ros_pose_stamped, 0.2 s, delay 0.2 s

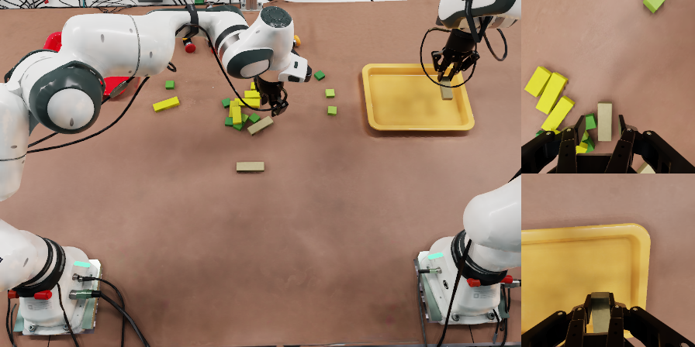R 557 -602 87, -21 -2 -98, -6 -100 4, 29. L 463 -45 80, 0 1 -100, -84 -55 -1, 50. Camera -179 -14 1016, 41 0 -91, -2 -100 -1
right_pose: {position: {x: 0.5568, y: -0.6022, z: 0.0867}, orientation: {x: 0.994, y: -0.034, z: -0.106, w: 0.014}}
right_gripper: {position: 0.0287}
left_pose: {position: {x: 0.4631, y: -0.0452, z: 0.0804}, orientation: {x: -0.880, y: 0.475, z: 0.001, w: 0.007}}
left_gripper: {position: 0.0503}

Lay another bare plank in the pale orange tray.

right_pose: {position: {x: 0.5682, y: -0.6119, z: 0.0639}, orientation: {x: 0.993, y: -0.024, z: -0.117, w: -0.002}}
right_gripper: {position: 0.0000}
left_pose: {position: {x: 0.4623, y: -0.0435, z: 0.0815}, orientation: {x: -0.879, y: 0.478, z: 0.001, w: 0.007}}
left_gripper: {position: 0.0500}
